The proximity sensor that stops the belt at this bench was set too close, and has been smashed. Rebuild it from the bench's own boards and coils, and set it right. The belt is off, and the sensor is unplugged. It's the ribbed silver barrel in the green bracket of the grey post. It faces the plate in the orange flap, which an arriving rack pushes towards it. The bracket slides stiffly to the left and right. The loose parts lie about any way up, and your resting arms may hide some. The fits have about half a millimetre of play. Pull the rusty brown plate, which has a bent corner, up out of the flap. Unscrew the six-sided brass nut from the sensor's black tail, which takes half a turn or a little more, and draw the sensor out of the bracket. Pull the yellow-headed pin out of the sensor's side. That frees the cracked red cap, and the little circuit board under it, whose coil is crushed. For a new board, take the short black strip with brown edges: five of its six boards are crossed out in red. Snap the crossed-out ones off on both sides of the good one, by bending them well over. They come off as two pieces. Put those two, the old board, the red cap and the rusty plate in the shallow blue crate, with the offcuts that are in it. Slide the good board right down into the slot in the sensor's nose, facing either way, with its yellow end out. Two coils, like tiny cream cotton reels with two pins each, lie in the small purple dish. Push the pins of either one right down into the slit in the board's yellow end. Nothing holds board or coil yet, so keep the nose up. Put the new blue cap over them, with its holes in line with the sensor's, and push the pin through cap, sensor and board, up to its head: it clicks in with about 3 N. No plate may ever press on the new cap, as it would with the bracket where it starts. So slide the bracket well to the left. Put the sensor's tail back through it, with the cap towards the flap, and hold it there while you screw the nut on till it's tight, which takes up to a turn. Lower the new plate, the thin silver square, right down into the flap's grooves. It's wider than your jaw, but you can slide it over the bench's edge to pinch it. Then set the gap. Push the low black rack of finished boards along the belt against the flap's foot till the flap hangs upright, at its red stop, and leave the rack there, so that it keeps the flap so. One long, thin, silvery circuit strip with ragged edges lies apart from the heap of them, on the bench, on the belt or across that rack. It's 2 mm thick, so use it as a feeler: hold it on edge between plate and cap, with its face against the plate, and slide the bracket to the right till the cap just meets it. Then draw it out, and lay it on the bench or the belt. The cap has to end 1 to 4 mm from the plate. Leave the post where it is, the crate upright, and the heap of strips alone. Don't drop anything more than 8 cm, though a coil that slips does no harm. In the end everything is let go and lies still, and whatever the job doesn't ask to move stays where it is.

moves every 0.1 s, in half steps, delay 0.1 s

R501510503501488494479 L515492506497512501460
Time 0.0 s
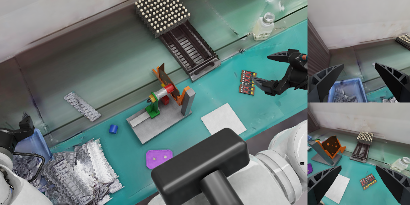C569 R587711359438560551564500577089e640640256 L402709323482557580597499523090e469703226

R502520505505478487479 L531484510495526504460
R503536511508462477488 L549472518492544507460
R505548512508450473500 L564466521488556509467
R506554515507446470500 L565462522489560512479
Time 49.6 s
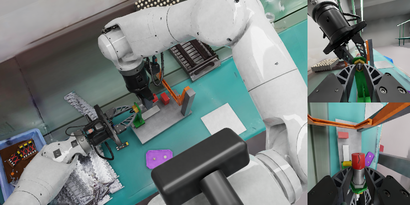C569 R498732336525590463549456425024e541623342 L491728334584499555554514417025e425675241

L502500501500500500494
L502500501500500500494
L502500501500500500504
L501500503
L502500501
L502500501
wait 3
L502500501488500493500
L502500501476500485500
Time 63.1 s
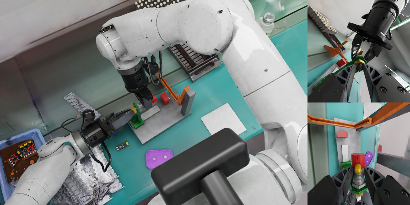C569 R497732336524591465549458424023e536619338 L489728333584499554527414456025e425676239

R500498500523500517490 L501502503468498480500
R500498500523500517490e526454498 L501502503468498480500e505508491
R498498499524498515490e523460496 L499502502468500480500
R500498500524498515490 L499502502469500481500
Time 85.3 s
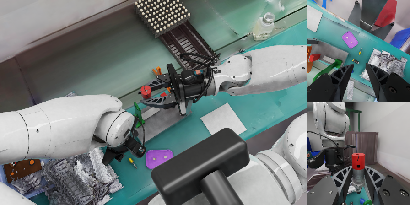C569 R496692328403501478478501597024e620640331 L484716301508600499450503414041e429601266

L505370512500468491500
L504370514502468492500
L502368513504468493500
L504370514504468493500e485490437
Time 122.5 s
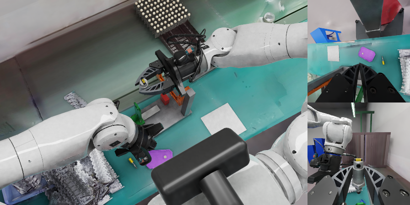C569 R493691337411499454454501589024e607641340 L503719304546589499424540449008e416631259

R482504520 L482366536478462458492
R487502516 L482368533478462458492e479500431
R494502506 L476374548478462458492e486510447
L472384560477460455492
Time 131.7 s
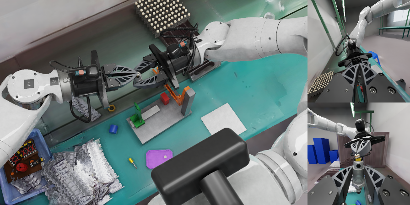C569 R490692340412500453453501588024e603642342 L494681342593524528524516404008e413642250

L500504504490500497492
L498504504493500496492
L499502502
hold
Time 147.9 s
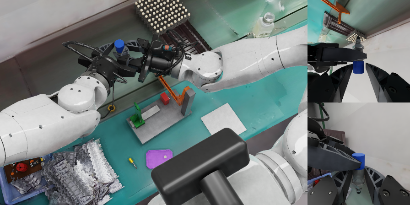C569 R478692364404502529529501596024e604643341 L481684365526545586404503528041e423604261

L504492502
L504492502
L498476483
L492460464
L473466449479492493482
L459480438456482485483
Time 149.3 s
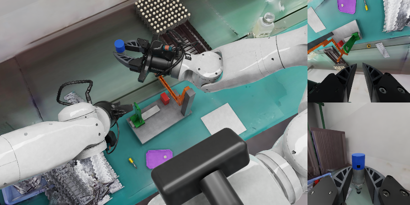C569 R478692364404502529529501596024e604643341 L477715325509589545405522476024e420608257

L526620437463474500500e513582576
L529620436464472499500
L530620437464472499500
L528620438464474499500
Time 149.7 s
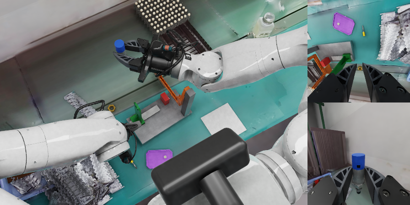C569 R478692364404502529529501596024e604643341 L480739312501598521413511452024e424623271

L524600447470478500500
L520580459477482501500e517580519
L516552475485486498500e510560508
L516538484490490497500
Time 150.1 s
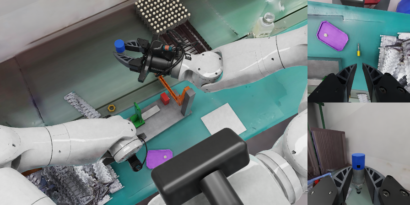C569 R478692364404502529529501596024e604643341 L482756302498600503420500440024e428636277

L511516497496496498500
L509502505
L505496507
L504496509
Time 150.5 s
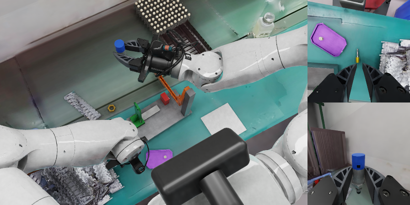C569 R478692364404502529529501596024e604643341 L483758301499600501421500438024e429640278

L504496509
L504496509
L505496507
L505496507
L503496506
L503496506
L503496506
L503496506
L503496506
L503498504
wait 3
L501516503508502507500
L503532504516504513500
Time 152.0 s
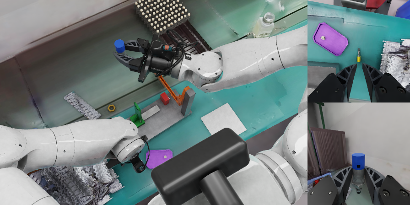C569 R478692364404502529529501596024e604643341 L483759303497600504422501438024e429641278

L504538493509504509500
L503536490
L496526498
L497516496
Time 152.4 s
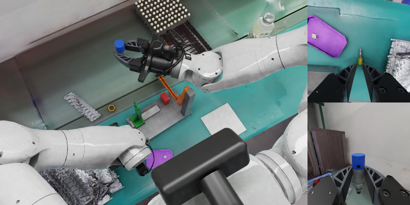C569 R478692364404502529529501596024e604643341 L484765302493599509421500439024e432644281

L499508497500502500475
L499504497500502500475
L499504497499500502489
L497504496499500502492
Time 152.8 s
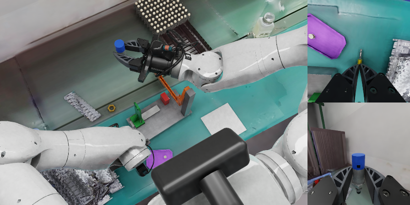C569 R478692364404502529529501596024e605643341 L484766303493599509420500439009e433645281

L497504496500500500492
L497504496500500500492
L497504496
L497504496
L497504496
L497504496
L497504496
L497504496
L497504496
L497504496
R508500482500488500490 L497484496
R517500461500476500490 L497464496
R526500462502474501490 L501426507505526498492
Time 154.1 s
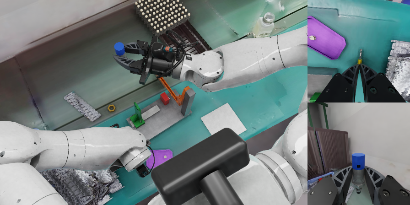C569 R479692359402503520520501598024e606642340 L484763301493599508420500440009e432641280

R527500463502474501490 L506400519512552495492
R527500463500474500490 L504392525517572494492
R526500464500474500490 L502394529520582493492e468396455
R526498462502474501490 L501394528522584494492e467402440
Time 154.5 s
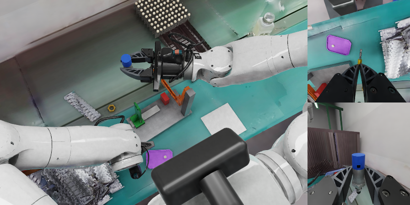C569 R484692350400502499499501600024e610641338 L488743304507598518401509487009e427624275

R526500462502474501490 L501394528522582494492
R526500462500474500490 L501396528522584494492
R525500463500474500490 L501396530522584494492
R515498481500484500490 L500396530522582494492
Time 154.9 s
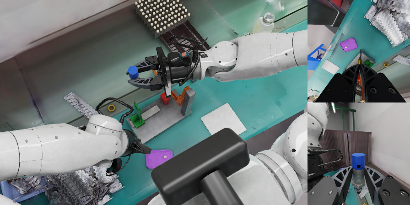C569 R489692341402502479479501598024e612640337 L491723308527594520414514550009e423608263

R505500498 L500396532522582494492e485462432
L503392536520580497491e500464459
L510384544518578501491
L522382560508556518491
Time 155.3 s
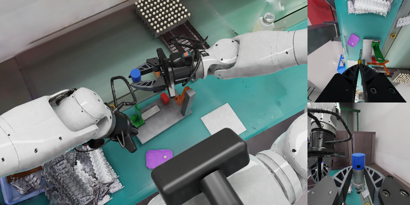C569 R489692340403502477477501597024e612640337 L493701312541590510460509591009e426597257

L530384574501534535491
L548390579498524540491
L550396583499516543491
L551436581499510536491
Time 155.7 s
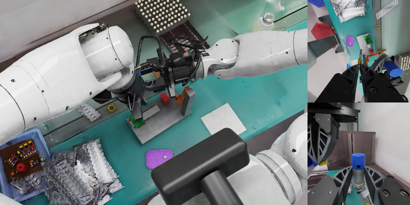C569 R489692340403502477477501597024e612640337 L500680326518598501475504597009e445584267

L550472580501506528491
L536496554500504521491
L527500538499502513491
L513502518501500507491
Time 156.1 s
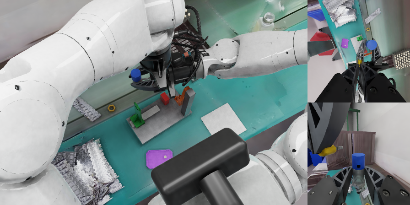C569 R489692340403502477477501597024e612640337 L508676338503600500477501597009e463580276

L502502508e520494502
Le509494496
L496498503
hold
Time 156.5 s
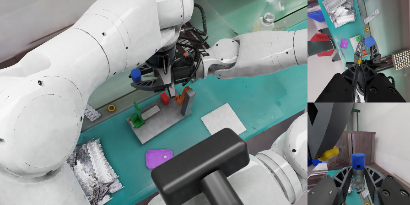C569 R489692340403502477477501597024e612640337 L509676339502600500477500597009e467581278

hold
L495512518499494497491
L494526531500486496491
L496534532499484493491
L497534526497488494491
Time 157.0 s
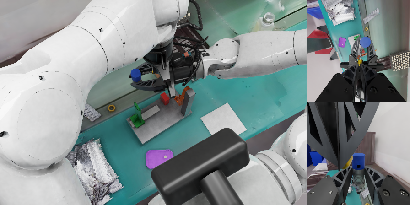C569 R489692340403502477477501597024e612640337 L508680344505600501471500596009e467583280

L498532515497494496491e515510515
L500530504e518502508
L497516501
L500504500
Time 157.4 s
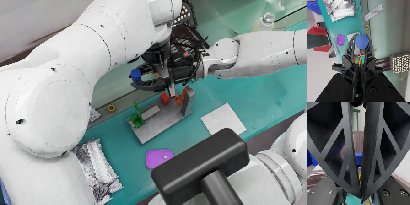C569 R489692340403502477477501597024e612640337 L507685346506600500468502595009e468585283

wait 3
L499502497
L496502495
L491500495
L489498499
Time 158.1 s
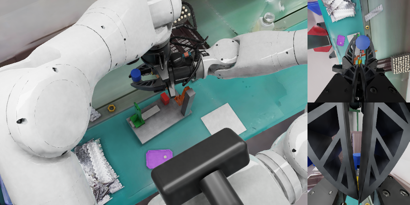C569 R489692340403502477477501597024e612640337 L507685345506600500468502595009e468585282

L487500499
L485500498e504490493
L483500498e505490491
L483500498
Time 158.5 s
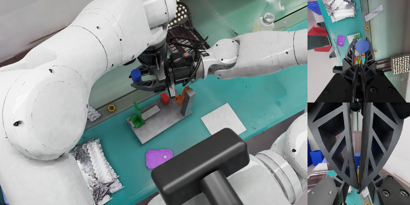C569 R489692340403502477477501597024e612640337 L505685344507600500468502595009e467584281

L486500497
L485500498
L485500498
L483500498
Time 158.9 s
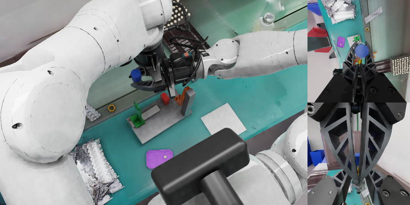C569 R489692340403502477477501597024e612640337 L503685344507600500468502595009e467583280

L483500498
L486502497
L489500499
L489500499
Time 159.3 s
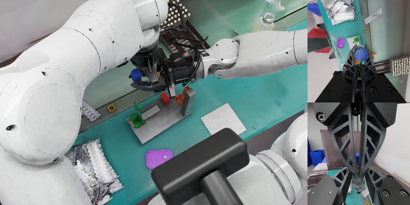C569 R489692340403502477477501597024e612640337 L501685343506600500468502595009e466583280

L489502499
L492500498
L494500499
L496500500
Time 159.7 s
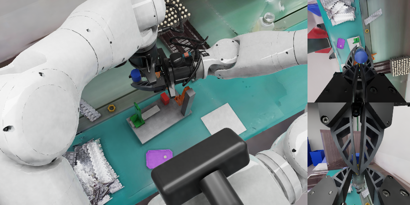C569 R489692340403502477477501597024e612640337 L500685343507600500468502595009e465583280

L496502500
L496502500
L496502500
L496502500
L496502500
L496502500
L496502500
L496500500
L496500500
L496498500
L497498501
hold
hold
hold
hold
L498500499
L500500500
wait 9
L500500500500500500514
L500500500500500500513
L500500500500500500511
L505498498
L505498498
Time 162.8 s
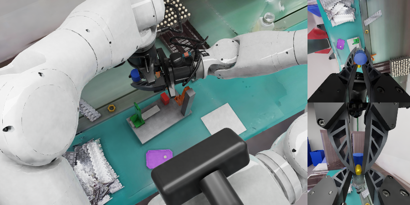C569 R489692340403502477477501597024e612640337 L499685343506600500468502595021e465583279

L506498501
L506498501
L506474501
L507450499
L492426507503502499520
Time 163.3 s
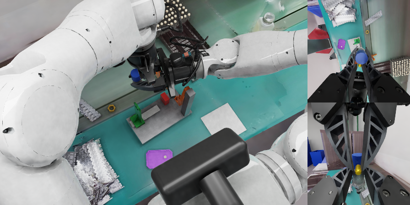C569 R489692340403502477477501597024e612640337 L500681343506600499468503595021e465581278

L477418508503502499520
L441448516503504499511
L411484520504506502500
L405542514501506503500
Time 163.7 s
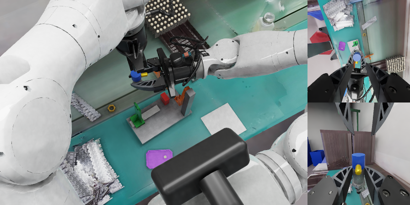C569 R489692340403502477477501597024e612640337 L488671345504600500472501596040e463580275

L418582512
L438614505498506499500
L453624502498506499500
L475630495496506500500
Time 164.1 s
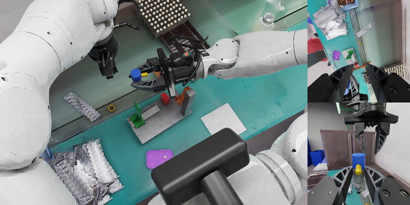C569 R489692340403502477477501597024e612640337 L473691348503600502476499597040e456587279

L487634495496506500500
L493636496498506499500e480580544
L493636496498506499500e481586542
L493636496496506498500
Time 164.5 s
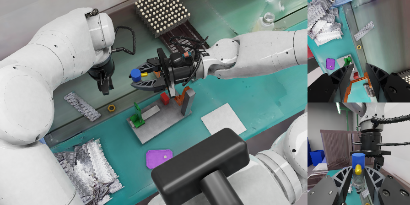C569 R489692340403502477477501597024e612640337 L469717348501600501480499598040e453601287

L493636496497506501500
L494636494497506501500
L496638495498506499500
L496616495498506499500
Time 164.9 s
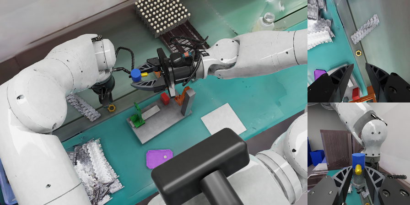C569 R489692340403502477477501597024e612640337 L466743349500600501484499599040e453618294

L499596493
L503564499
L504546497498502499500
L506522501
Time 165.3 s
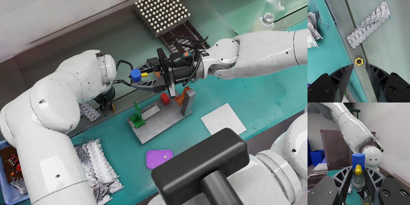C569 R489692340403502477477501597024e612640337 L465757349500600500486500599040e454631296

L507508499
L507500499
L506500501
L506500501
L506498501
L506500501
L505500503
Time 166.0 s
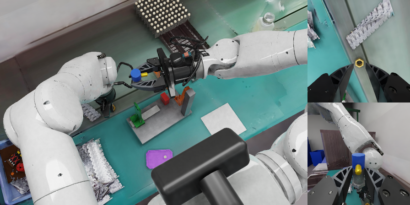C569 R489692340403502477477501597024e612640337 L465758348500600499486500599040e455633296

L505498503
L507500499
L507500499
L505498503
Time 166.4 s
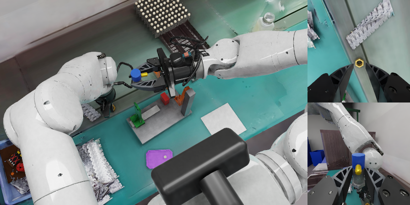C569 R489692340403502477477501597024e612640337 L465758348500600500486500599040e455633296

L505498503
L505498503
L505498503
L505498503
L505498503
L506498501
L506498501
L505500503
L505500503
L506500501
L505500498
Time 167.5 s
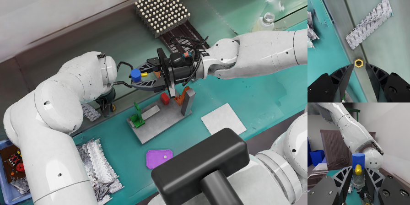C569 R489692340403502477477501597024e612640337 L465758348500600500486500599040e455633296

L505500498
L504500500
L504500502
L504500502
R502506501517496498490 L511514501
R504510500534492496490 L517530502501502498500
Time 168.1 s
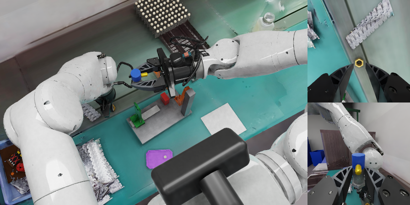C569 R490693340403504476475496597024e612639337 L465759349500600500486500599040e455634296

R507514504557488492490 L516538500
R510520503573484488490 L511536497
R508518502577482488490 L505526498
R508516502577482488490 L505518498
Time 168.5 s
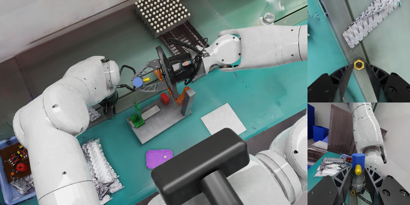C569 R492698341407526472463454581024e614636336 L467765348500600500487500599040e457639297

R508516502577478490490 L504508500501500498469
R507514499577474490490 L505504498501500498469
R506516501575470489490 L504500500501500498481
R505514498572466489490 L504500500501500498486
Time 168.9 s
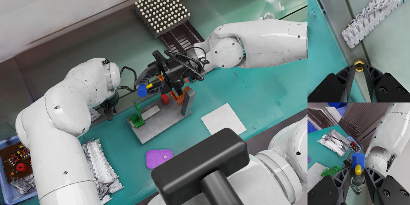C569 R494703341416549477446424536024e615633335 L467766348500600501487500599025e457640297

R507518499569460486490 L504500500501500498485
R507520495566454484490 L504500500500500500485
R506518497562450484490
R506520497560448483490
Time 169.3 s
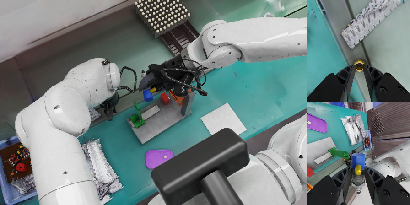C569 R497708342430569481435427478024e613630337 L467766348500600501487499599025e457640297

R508520498556444481490
R507522495553440479490
R507522499550436480490
R509522500546434479490
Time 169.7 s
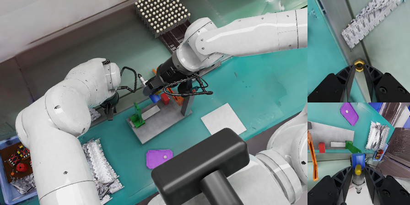C569 R499713342449585485448455427024e605627341 L467766348500600501487499599025e457640297

R509522500539432478490
R507522499536430476490
R508522502530428475490
R508522502525426475490
